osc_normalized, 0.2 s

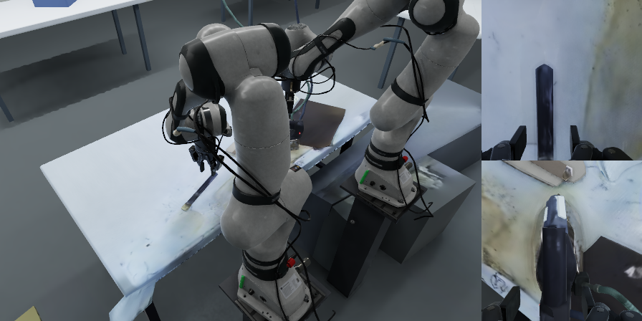R 394 -226 168, 0 0 -100, 68 -74 0, 64. L 426 172 70, -3 3 -100, -95 -31 2, 47. Camera -326 682 950, 55 -49 -68, -67 -74 0

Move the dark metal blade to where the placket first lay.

[0.000, 0.000, 0.000, 0.000, 0.000, 0.000, -0.44, -0.037, 0.131, -0.031, 0.000, 0.000, 0.000, -0.06]
